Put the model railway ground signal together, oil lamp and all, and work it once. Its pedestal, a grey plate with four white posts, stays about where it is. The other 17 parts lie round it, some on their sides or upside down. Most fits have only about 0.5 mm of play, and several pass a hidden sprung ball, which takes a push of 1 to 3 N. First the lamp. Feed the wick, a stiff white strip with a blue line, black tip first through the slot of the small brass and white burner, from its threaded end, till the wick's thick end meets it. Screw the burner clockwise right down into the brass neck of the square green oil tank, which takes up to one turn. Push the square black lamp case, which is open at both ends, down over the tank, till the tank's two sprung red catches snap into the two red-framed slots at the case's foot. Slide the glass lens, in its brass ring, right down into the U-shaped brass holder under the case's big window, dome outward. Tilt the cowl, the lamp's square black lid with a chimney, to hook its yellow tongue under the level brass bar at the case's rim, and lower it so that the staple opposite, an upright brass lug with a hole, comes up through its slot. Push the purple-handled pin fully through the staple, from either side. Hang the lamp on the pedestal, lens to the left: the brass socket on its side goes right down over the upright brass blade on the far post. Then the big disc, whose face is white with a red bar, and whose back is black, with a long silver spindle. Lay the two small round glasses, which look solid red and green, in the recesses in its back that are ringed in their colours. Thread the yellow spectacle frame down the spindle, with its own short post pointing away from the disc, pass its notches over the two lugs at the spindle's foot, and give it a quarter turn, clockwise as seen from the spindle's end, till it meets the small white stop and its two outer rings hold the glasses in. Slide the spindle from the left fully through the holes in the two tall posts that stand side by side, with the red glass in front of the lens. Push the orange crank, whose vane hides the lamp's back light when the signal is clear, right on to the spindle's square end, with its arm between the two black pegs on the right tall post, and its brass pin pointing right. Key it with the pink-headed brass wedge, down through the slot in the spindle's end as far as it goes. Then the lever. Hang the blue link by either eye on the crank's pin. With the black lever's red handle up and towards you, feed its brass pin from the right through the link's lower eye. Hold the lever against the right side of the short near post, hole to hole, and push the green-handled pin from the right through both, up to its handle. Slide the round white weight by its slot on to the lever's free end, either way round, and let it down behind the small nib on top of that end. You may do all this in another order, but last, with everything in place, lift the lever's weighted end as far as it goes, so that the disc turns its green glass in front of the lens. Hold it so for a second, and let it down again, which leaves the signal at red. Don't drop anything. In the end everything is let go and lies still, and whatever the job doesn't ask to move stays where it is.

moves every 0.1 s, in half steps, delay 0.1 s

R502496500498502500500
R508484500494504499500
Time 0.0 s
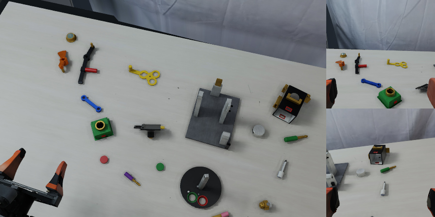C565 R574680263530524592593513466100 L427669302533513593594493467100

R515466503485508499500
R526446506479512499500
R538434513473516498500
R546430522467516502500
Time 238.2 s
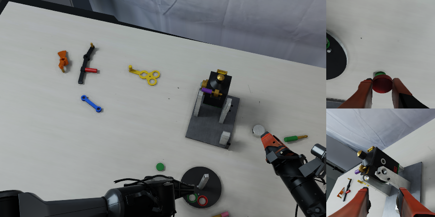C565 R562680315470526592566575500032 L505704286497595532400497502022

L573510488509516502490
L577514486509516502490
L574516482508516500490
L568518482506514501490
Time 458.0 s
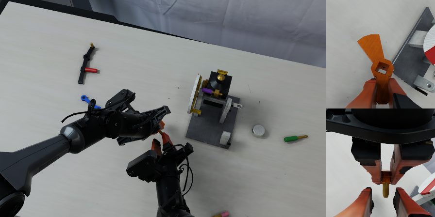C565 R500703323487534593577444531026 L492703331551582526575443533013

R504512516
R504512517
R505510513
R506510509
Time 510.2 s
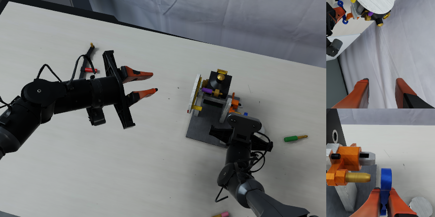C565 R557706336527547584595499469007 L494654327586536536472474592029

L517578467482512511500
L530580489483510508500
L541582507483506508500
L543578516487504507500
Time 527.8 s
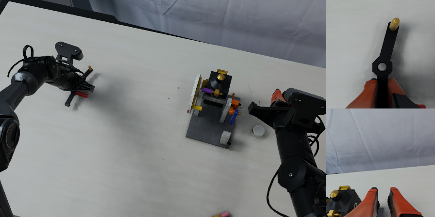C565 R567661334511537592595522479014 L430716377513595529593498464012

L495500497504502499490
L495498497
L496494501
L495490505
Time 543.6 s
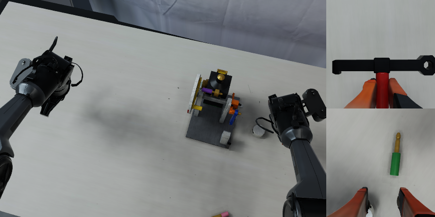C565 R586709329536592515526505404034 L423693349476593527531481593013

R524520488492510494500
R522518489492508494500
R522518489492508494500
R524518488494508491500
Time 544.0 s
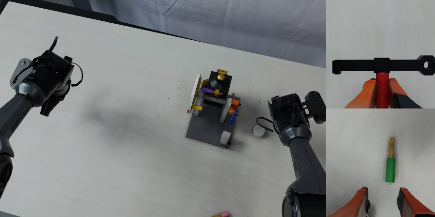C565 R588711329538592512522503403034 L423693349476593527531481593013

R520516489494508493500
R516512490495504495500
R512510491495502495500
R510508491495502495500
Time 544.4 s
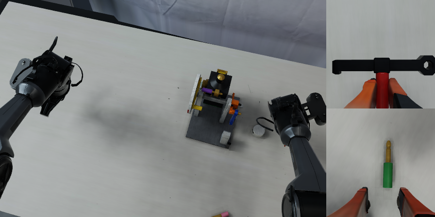C565 R590712329540591511520503402034 L423693349476593527531481593013

R508508492495502495500
R506508492493502498500
R504506493
R503504495
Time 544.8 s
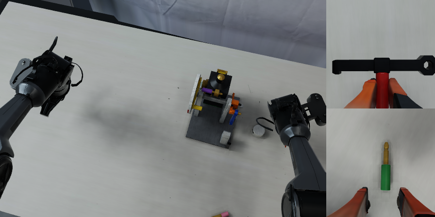C565 R591713328541591508519500402034 L423693349476593527531481593013

hold
hold
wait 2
L512512481496504493490
L524524461492510485490
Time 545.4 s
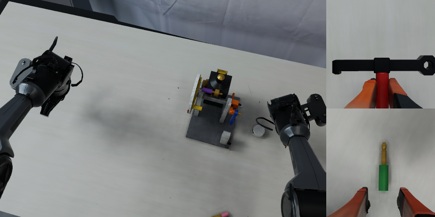C565 R591713327541591508519500402034 L423693348477593527532481593013

L533534443490514478490
L541540432489516472490
L541538430489516470490
L552534436491512469490
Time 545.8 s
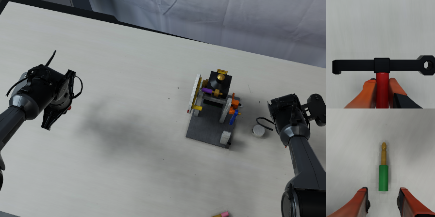C565 R591713327541591508518500402034 L428700337492597522537482591013

L562530442492510469490
L569528444494510466490
L582522455494508466490
L590516464494506466490
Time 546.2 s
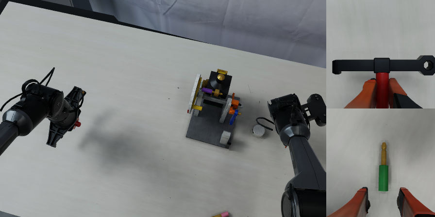C565 R591713327541591508518500402034 L436704329507598519537480591013

L596512471494504468490
L570506481496502476490
L570504485497502478490
L581502485494502477490
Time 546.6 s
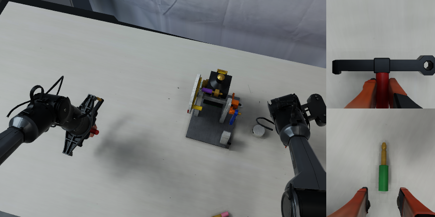C565 R591713327541591508518500402034 L449706325523596516535476591013

L592502482493502473490
L570504485493500479490
L573504488493500479490
L581504487492500477490
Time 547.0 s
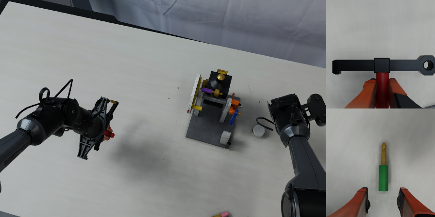C565 R591713327541591508518500402034 L461707322533593513532475592013

L593502486492500475490
L572500491493500481490
L574498490491500482490
L581496487491500480490
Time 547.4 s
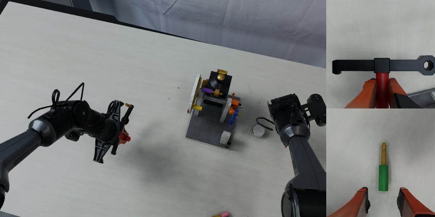C565 R591713327541591508518500402034 L472707319543590510529476593013

L595494483490500476490
L573496488491500482490
L571496487491498482490
L578494483489498482490
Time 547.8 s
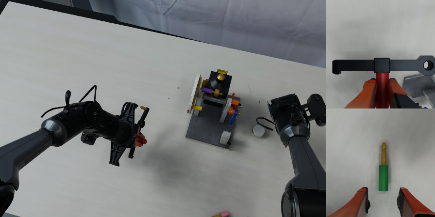C565 R591713327541591508518500402034 L484706316551586506526477594013

L591494478489500478490
L572496485490500484490
L572494483489498482490
L577492479488498482490
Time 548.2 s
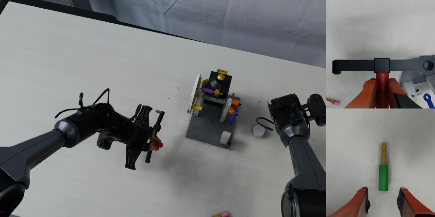C565 R591713327541591508518500402034 L494706314558582503524480595013

L590490474485498479490
L569492479488500484490
L569492477488498482490
L575492471486500483490
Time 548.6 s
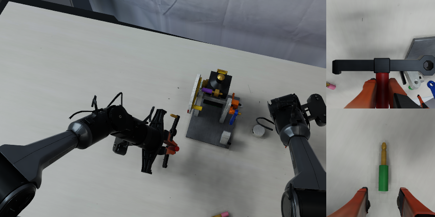C565 R591713327541591508518500402034 L506704309565576498521484596013

L587490469485500479490
L570492475488500484490
L568492473486500485490
L574490468484500483490
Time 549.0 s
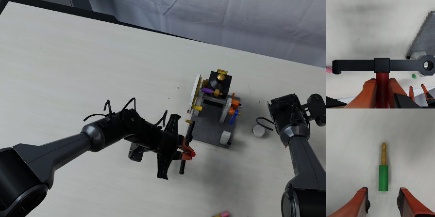C565 R591713327541591508518500402034 L517703305571570494520488597013

L586488463481498480490
L567492469486500483490
L566492467484500483490
L574490466483500481490
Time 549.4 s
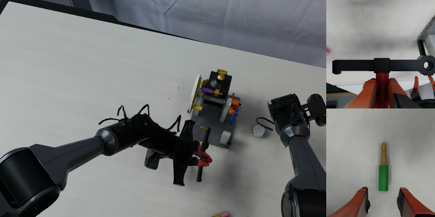C565 R591713327541591508518500402034 L528702299577563489518494598013

L585488461479500480490
L566490466484502483490
L568490467481502482490
L575490463478504478490
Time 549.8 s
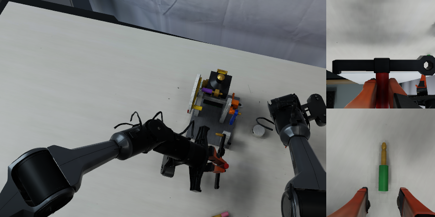C565 R591713327541591508518500402034 L537701295581557486518500598013

L587488460475504475490
L564490466481506482490
L549498500485510479490
L542506531488512474490
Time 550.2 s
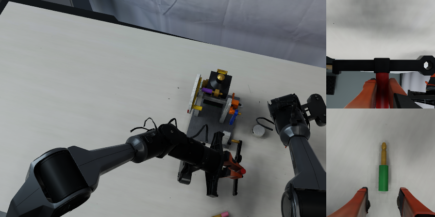C565 R591713327541591508518500402034 L548701291585548480519507598013

L535508543488510476490
L515510546493508479490
L503506538494508485490
L497502532497510486490
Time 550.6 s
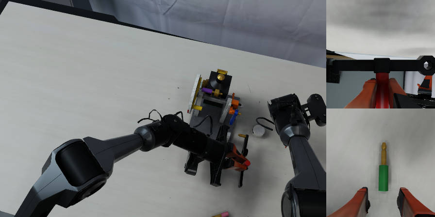C565 R591713327541591508518500402034 L551705299588540475523508597013

L496500526497508486490
L496500519499508488490
L497502513500508490490
L498500511498506492490
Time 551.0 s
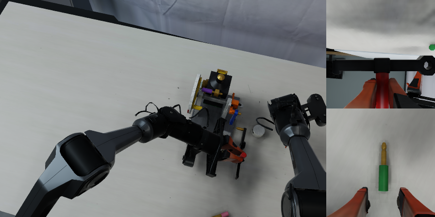C565 R591713327541591508518500402034 L550707305589536473526507596013

L498498511498506492490
L498498511498506492490
L498500511498506492490
L499498506498506492490
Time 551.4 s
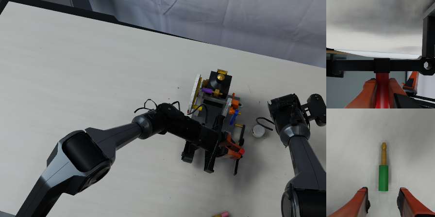C565 R591713327541591508518500402034 L549708307590535473526507596013

L502498500498506492490
L503496495499506494490
L502494493499506494490
L503492495499504494490
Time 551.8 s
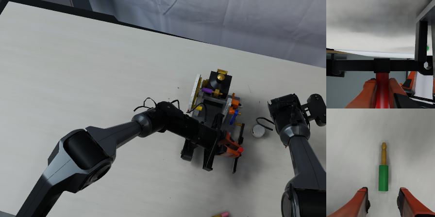C565 R591713327541591508518500402034 L549708308590535472527506596013

L503492495497504495490
L503494495497502495490
L502496500
hold
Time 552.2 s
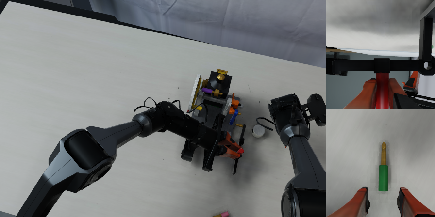C565 R591713327541591508518500402034 L549708307590533470529507595013

hold
hold
hold
hold
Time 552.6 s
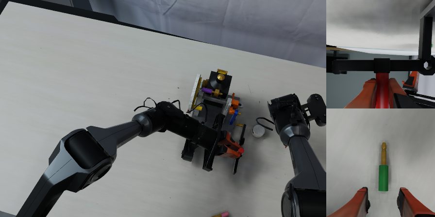C565 R591713327541591508518500402034 L549708307590532470529507595013

hold
R508518500
R515532501500498500500
R517534502
R515534503
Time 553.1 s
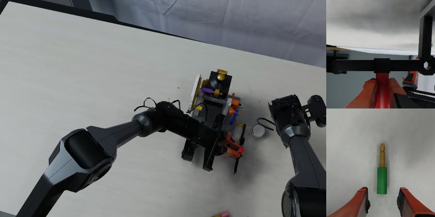C565 R593716327541591507518499402034 L549707307590532470529507595013

R513532503
R511530502
R511528502
R506520501
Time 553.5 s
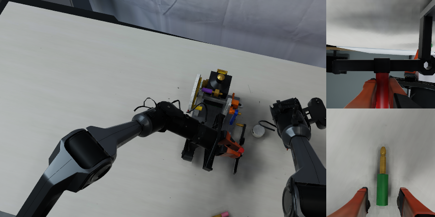C565 R595720328541591507519499402034 L549707307590532470529507595013

R506518501
R506518501
R506520501
R506516499
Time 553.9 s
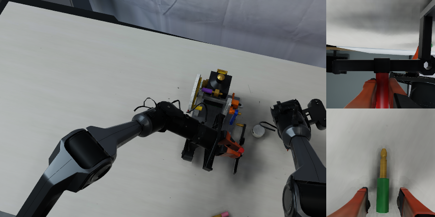C565 R596723328541591507519499402034 L549707307590532470529507595013

R504514499
R504512499
R502512500
R502510500
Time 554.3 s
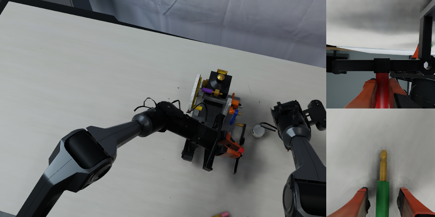C565 R596724328541591507520499402034 L549707307590532470529507595013

R500508498
R500506498
R500506500
R500506500
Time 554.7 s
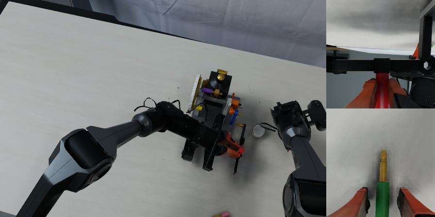C565 R596724328541591507519499402034 L549707307590532470529507595013

hold
hold
hold
R500500498500500498467
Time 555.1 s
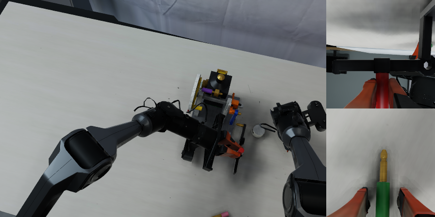C565 R596724328541591507519499402034 L549707307590532470529507595013

R500500500500500498467
R500500500500500500482
R498500500500500500488
R498498500500500500488
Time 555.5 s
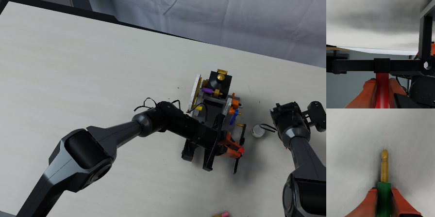C565 R597724328542591507519499402013 L549707307590532470529507595013

R498498500500500500488
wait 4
R498486500
R500474500
R502458501500498500490
R502442501500496500490
R510438506501488498490
R519440510502480493490
R528452512502472491490
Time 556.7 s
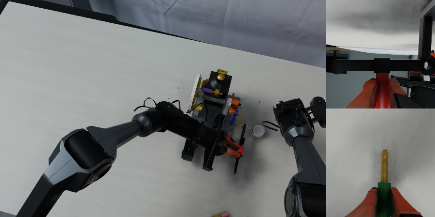C565 R598716328542590510527498404013 L549707307590532470529507595013

R534460512501466487490
R536468512499460486490
R536472514498458484490
R535476516500456484490
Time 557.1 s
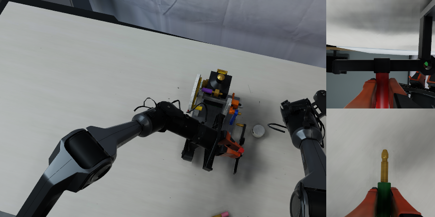C565 R603713330545587518546495411013 L549707307590532470529507595013

R533476517500454482490
R530478515500454482490
R529480516500454482490
R524480515498454482490
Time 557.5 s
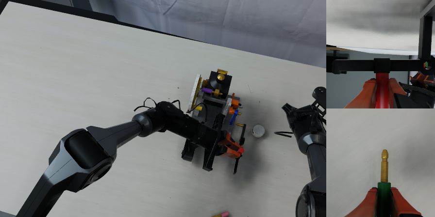C565 R607712331546584528566489426013 L549707307590532470529507595013

R522482513498454482490
R517482512498454482490
R515484513500454482490
R512484514500454482490
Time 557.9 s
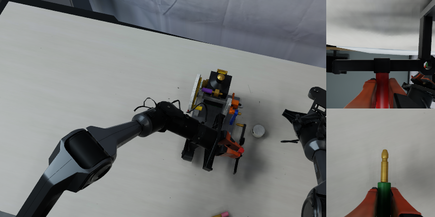C565 R609712332545581537580482442013 L549707307590532470529507595013

R509486512500454482490
R505486511500454482490
R502486510500454482490
R500486508500454482490
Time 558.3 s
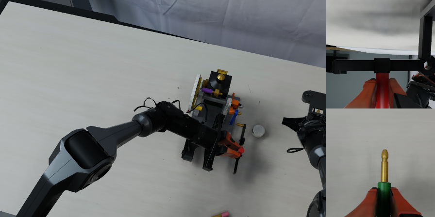C565 R610713333541578547590472467013 L549707307590532470529507595013

R498486509500454482490
R496486507500454482490
R493488504500454482490
R488488503502454481490
